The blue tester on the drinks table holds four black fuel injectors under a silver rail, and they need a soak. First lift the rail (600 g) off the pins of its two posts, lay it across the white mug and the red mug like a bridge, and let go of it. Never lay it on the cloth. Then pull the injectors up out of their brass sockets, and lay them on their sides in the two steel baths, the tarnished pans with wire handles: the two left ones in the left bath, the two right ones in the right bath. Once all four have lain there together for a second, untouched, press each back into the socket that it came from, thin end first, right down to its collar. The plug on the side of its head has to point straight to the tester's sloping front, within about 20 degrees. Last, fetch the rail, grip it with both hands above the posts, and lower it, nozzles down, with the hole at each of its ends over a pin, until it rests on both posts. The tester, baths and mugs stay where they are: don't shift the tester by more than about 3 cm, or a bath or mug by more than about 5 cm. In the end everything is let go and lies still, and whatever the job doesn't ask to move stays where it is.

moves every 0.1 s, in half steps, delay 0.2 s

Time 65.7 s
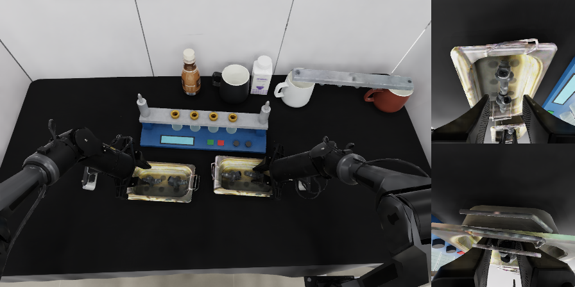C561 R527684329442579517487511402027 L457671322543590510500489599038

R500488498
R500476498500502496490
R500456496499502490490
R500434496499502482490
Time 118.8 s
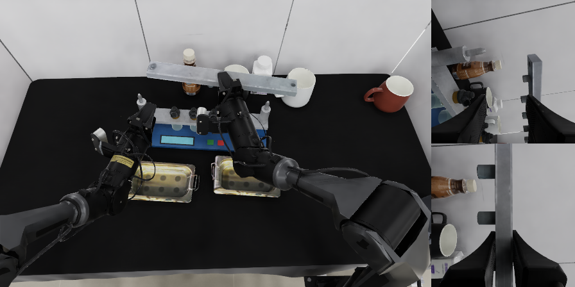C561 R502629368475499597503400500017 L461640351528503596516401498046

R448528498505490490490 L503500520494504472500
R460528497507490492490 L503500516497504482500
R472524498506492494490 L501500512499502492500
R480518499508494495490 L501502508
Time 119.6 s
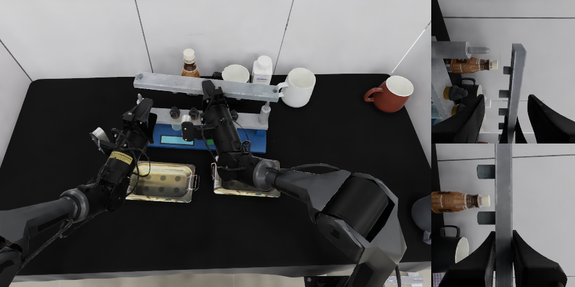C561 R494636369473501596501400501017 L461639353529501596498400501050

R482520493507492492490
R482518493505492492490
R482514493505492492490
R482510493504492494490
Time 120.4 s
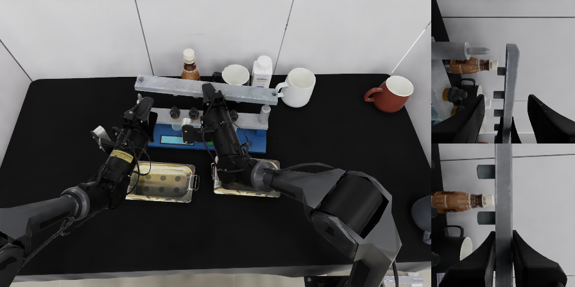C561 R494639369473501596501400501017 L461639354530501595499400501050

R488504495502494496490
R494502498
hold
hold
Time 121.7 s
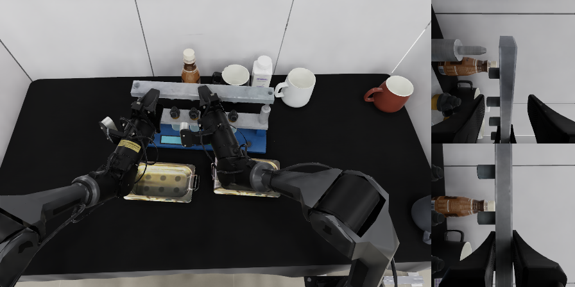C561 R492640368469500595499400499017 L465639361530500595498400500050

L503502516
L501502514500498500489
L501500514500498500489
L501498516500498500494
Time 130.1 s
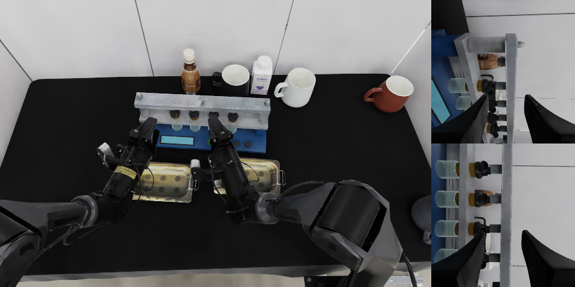C561 R498652350470502595496400501043 L461652349530507595502400506042

R498474498504498504500 L494468504511498493500
R496476498504498504500 L494474504511498493500
R496480498 L496482504506498494500
R496488498 L496490504
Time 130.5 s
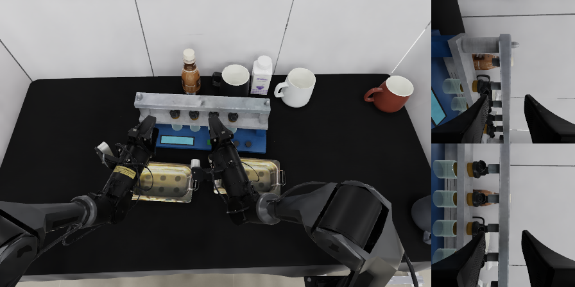C561 R498650350470501595497400500043 L461649349530504595501400504042

R496494500 L498498504
R496498500 L498498504
hold
hold
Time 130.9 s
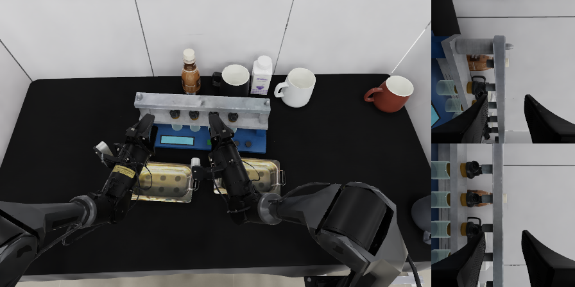C561 R498649350469500595498400499043 L461648349529501596499400502042

hold
hold
hold
hold
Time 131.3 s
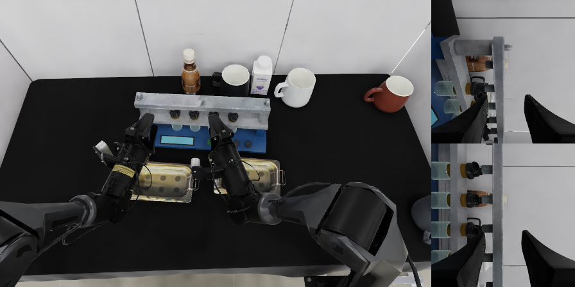C561 R498649350469500595498400499043 L461647350529501596499400501042

hold
hold
hold
hold
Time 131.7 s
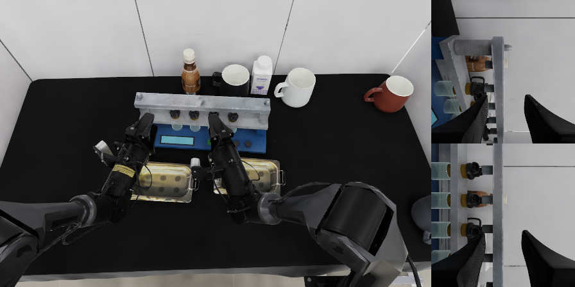C561 R498649350469500595498400499043 L461647350529501596499400501042

hold
hold
hold
hold
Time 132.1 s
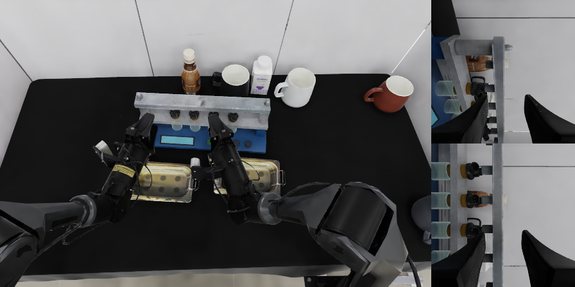C561 R498649350469500595498400499043 L461648350529501596499400502042

hold
hold
hold
hold
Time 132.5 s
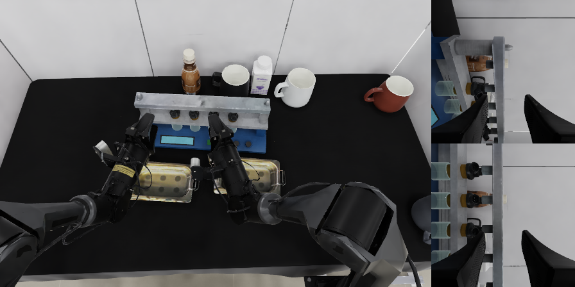C561 R498649350469500595498400499043 L461648350529501596499400502042

done
